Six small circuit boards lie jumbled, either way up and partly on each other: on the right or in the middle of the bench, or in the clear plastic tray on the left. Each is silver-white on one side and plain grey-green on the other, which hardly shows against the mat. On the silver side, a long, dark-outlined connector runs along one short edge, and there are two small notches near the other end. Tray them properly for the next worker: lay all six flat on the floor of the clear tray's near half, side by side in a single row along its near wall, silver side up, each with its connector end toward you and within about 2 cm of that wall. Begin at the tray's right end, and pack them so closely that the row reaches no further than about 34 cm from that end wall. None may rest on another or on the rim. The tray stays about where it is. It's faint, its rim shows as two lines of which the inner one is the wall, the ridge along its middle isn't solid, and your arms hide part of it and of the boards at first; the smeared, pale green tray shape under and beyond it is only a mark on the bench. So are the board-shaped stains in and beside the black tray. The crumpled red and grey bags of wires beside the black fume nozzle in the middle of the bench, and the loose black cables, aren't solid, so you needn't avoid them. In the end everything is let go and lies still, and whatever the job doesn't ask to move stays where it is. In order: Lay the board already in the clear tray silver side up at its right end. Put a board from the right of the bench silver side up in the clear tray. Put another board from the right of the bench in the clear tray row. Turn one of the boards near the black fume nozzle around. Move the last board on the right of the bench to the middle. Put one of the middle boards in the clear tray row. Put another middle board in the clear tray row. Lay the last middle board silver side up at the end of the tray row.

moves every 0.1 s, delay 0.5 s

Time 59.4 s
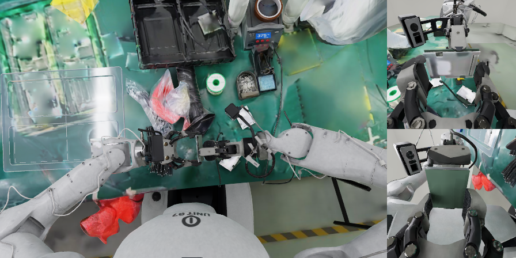C588 R500682238402516491516599503051e615618223 L501682242599489511511498401071e383662187

hold
hold
R500500500500500500521
R500500500500500500521
R500500500500500500518
hold
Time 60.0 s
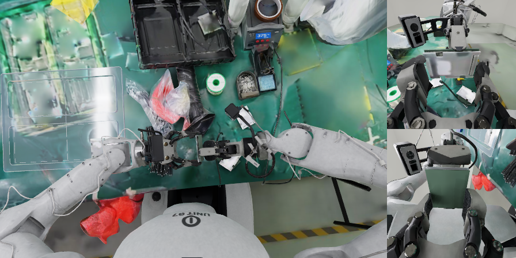C588 R500682238402516491516599503051e615618223 L501682242599489511511498401071e383662187

hold
hold
hold
R512500501502497497500 L487502500500501503490
R523499501505495494500 L475505499500501505490
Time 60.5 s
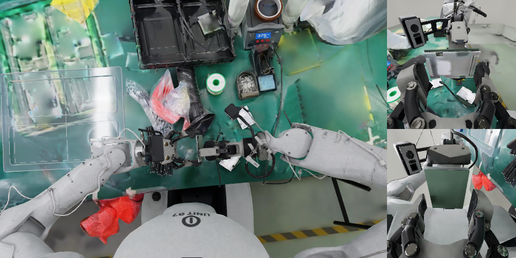C588 R500682238402516491516599503071e615618222 L502682242599488511511498401071e382661187

R522499505509493491500 L467510501500500510490
R514500503511491489500 L467513500500500514490
R510501502511489488500 L466513500500500515490
R508502500511488488500 L467513499499500515490
R507504501512489489500e497490501 L467514500499500515490
R507504501512489489500e497491502 L467514500500501515490
R505504500511489489500 L466514500500501515490
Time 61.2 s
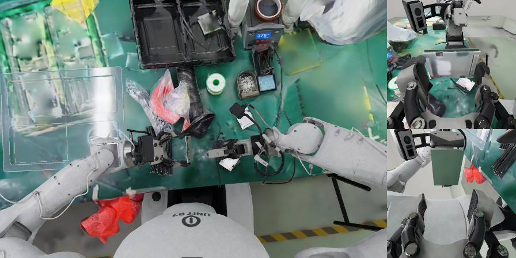C588 R507683238405526483524596513071e617614219 L492684241599498510510498401071e377655186

R504505500511488488500 L466514501500500515490
R503506499511488488500 L467514501500500515490
R503506499512488488500 L467514501499501515490
R503506498511488488500 L467513501499501515490
R503505498511488488500 L466513502500500515490
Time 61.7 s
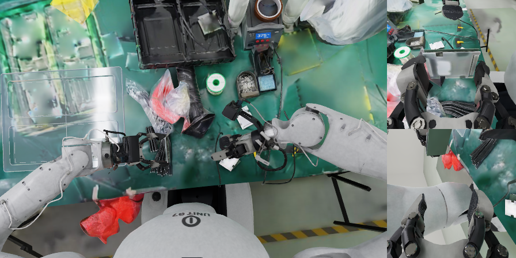C588 R512686237420552472539583541071e614607221 L474692240596528509510499401071e368637183

R504506498511488489517e490489507 L466513501500500515490
R504506498511488489517e490490507 L467513502500500516490
R503505497511488488510 L467512502500501515490
R504504496511488488500 L467512502500501515490
R505504497511488489500 L465513502500500515490
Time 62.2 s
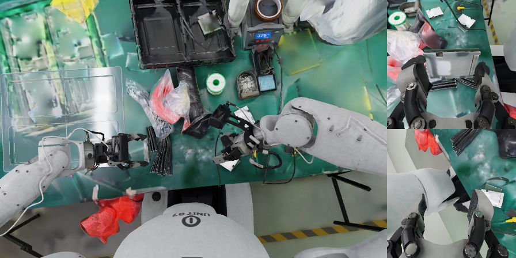C588 R515690237438572469544565562071e609600225 L458700239586550508510499400071e365625182

R506504497511488488500 L466512502500500515490
R506503496511488488500 L466513502500500515490
R506502495511488488500 L467512502500500515490
R506502495511488488500 L466513502500500515490
R506501495511487488500e480489507 L467512502500501515490
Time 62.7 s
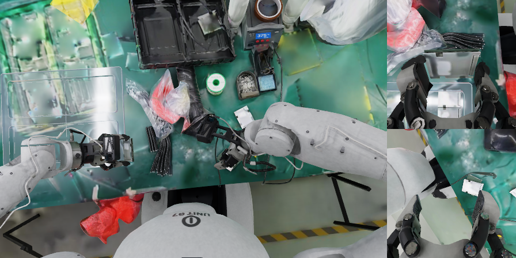C588 R518694236461589475540541582088e601593229 L442707239569572506509500400071e364616181

R506503496511487488500e478491508 L466513502500501515490
R505504495510488489500 L465512503500500515490
R505506495507485492500 L465513502499500515490
R504506496505483495500 L466513502499500515490
R504506497502483498500 L470512502500500513490
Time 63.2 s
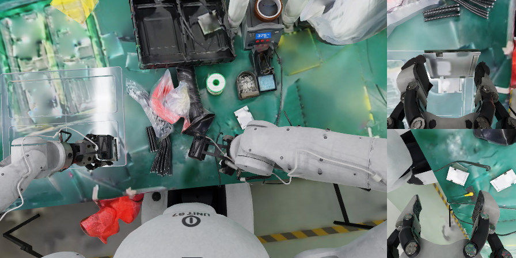C588 R522696234486598489527515595088e590585232 L425715238548588505509500400071e364612180

R503506497500485499500 L475511501500500511490
R503505500500489500500 L479510500500500509490
R501502499500494500500e503504501 L488506500500500505490
R501502499500495500500 L490505500499499504490
R500503499500494501500 L489506501499499505490
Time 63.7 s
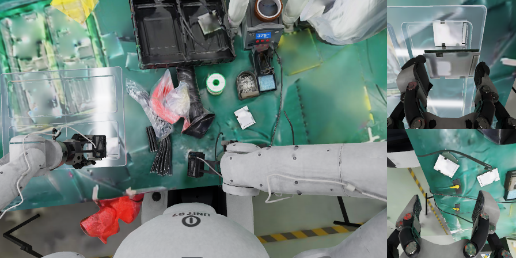C588 R525699233500600502497498600088e580581235 L406722238520598503508501400071e364613180

R500503499500495501500 L489505501500500505490
R501502498500496500500 L491504501500500504490
R501502498500496500500 L492504500
R501502499499496500500 L494504500500500502490
R501502499499497500500 L493503500500500503490
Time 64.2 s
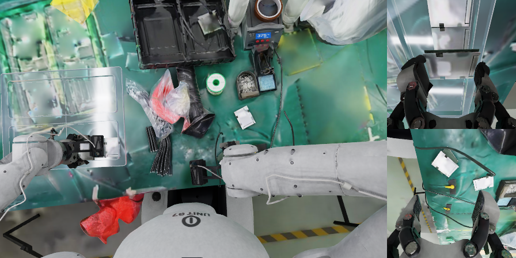C588 R525700233500600503484498599088e580582236 L400726238510599502508501400071e364615181

R500502500500497500500 L493503500500500503490
R500502499500497500500 L493503500500500503490
L495502500
L498501500
L498501500
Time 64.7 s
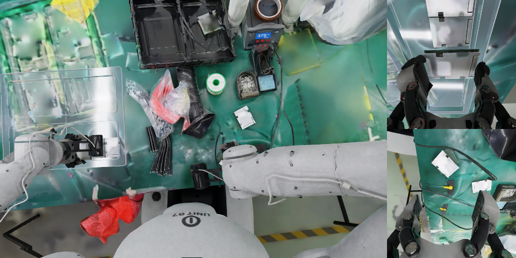C588 R526701233500600502476498597088e579582236 L396728238504600501507501400071e364617181

hold
hold
hold
hold
hold
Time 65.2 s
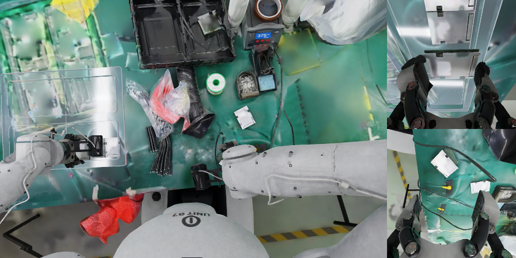C588 R526702233500600502473498596088e579582237 L395728238502600501507501400071e364618181

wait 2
R501503499500491500500 L492510500500500502490
R502507499500483500500 L485520500500500505490
R503508498500481500500 L491514499499499503490
R503508498500481500500 L499504499
R503509498500481499500
R502509498500481499500e501509505
R502509499500481500500e503510505
R501508500499482501500
R501508500499482500500
R501509500500482500500
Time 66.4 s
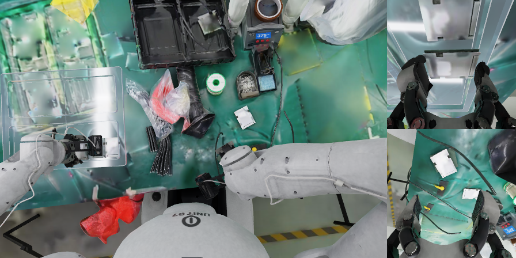C588 R527706232499600503442497581088e577583238 L391734237497600501508501400071e365621181

R502509499500481500500
R502509499500481500500
R501509500500482500500
R501509499500481499500e502511505
R502509499500481499500e502511505
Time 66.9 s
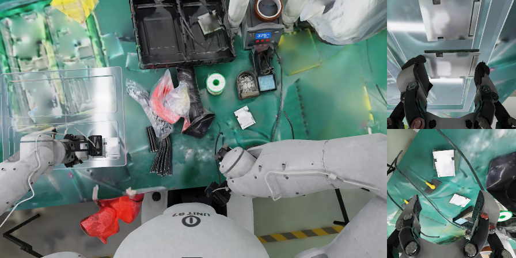C588 R527710232498600502417498555088e576587240 L391734237497600501508501400071e365621181

R499509499500482501500
R501509500500482501500
R502509499500481500500
R502509500500481499500
R502509500500481499500
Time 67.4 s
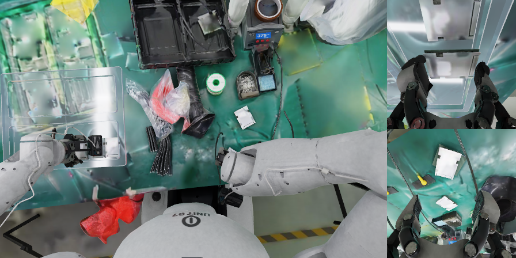C588 R528714232499600501403499525088e575590242 L391733237497600501508501400071e365621181

R501509500500481500500
R501509499500481500500
R502508500500481500500
R502508500500481500500
R502508502500481499500
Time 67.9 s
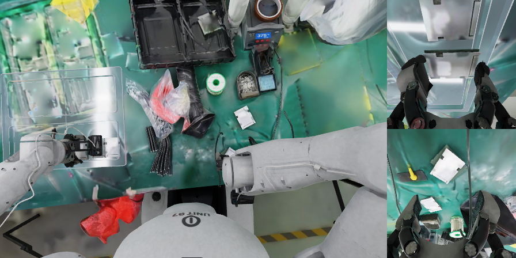C588 R527719231498600501401498489088e572592244 L391733237497600501508501400071e365621181

R502508502500481499500
R501508502501481500500
R502509502501481500500
R502509501500481500500
R502509501500481499500
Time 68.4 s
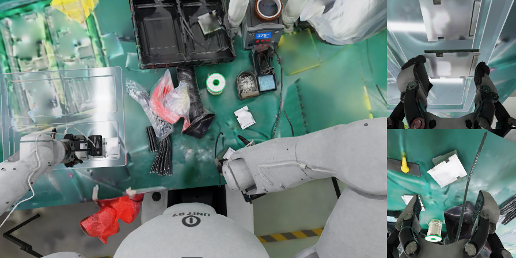C588 R527723230497600499411497454088e565591245 L391733237497600501508501400071e365621181

R502509501501487499500
R501509501500494500500e496508503
R500508500500497500500e500508503
R500506500500497500500
R499506500500497500500
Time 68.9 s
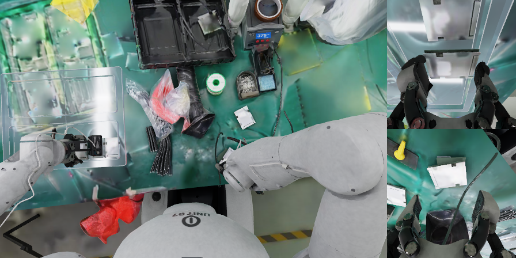C588 R528728230498600498436498423088e555592245 L391733237497600501508501400071e365621181

R499506501500497501500
R499506501500497501500
R500504501
hold
hold
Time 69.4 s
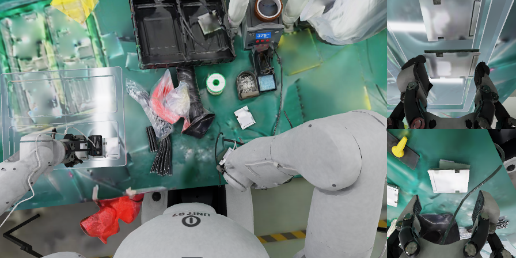C588 R528732230499600499443498418088e552594246 L391733237497600501508501400071e365621181

hold
hold
hold
hold
hold
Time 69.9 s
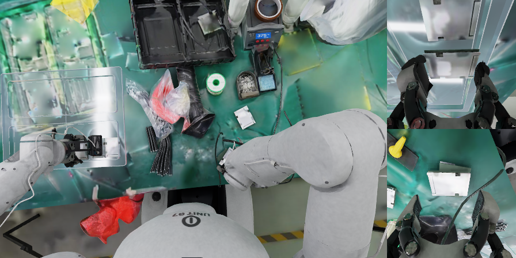C588 R528733230498600498445498416088e551596246 L391733237497600501508501400071e365622181

L499502500
L498505500
L498506500
L499506499
L499507499
L500508498
L500508498
L500507498
L500506498
L500507497
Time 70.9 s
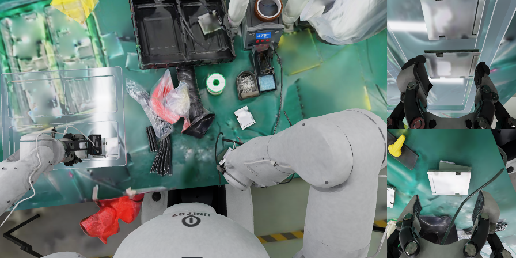C588 R528733230498600498445498416088e551596246 L390735238497600501508502400071e365623182

L500508497
L501507498
L501506498
L501506498
L501506498
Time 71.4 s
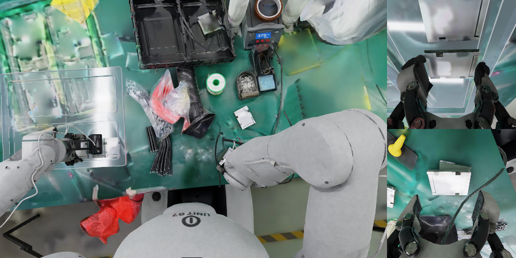C588 R528733230498600498445498416088e551596246 L389738238497600501508502400071e365625182

L501505498
L502505498
L504505497
L505504497
L506504498
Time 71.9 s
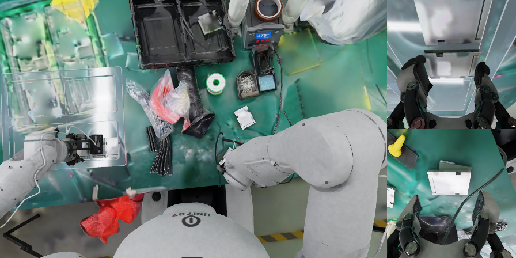C588 R528733230498600498445498416088e551596246 L389740238497600501508501400071e365627182

L505503498500500499514
L504502498500500499507
L502501498500500500505
L501501498
L501502498
